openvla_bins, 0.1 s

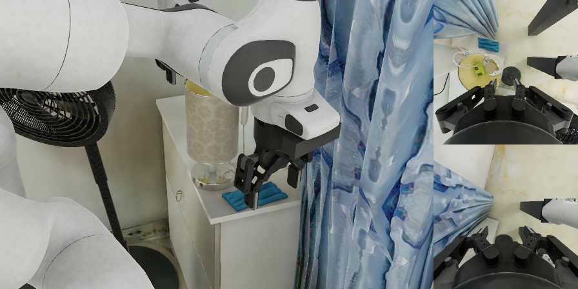R 92 79 846, -1 83 56, -79 34 -51, 85. L -79 -158 1164, 0 82 58, -82 33 -46, 42. Camera 848, 0 -83 -56

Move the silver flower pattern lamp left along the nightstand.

128 128 128 128 128 128 255 130 128 129 128 128 128 126
